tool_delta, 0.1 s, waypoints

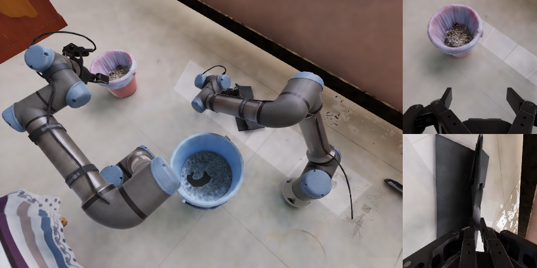R 210 1038 735, 74 66 10, 63 -74 21, 11. L -463 700 590, 3 89 46, 100 -1 -4, 88. Camera 1126, -1 90 43, 100 1 0

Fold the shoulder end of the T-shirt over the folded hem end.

R502476507487503499492
